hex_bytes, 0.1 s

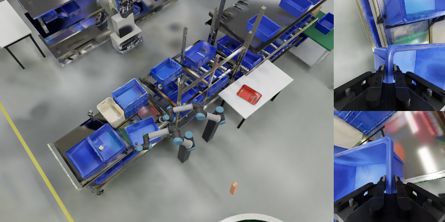R -129 3101 1395, -54 83 12, 81 47 36, 17. L -359 3085 1038, -20 90 38, -38 -43 82, 17. Camera 3835, 1 89 45, 100 -1 0

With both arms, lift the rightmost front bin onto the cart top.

80C7FB8177F67FF816FFB81681A812800800800FF5
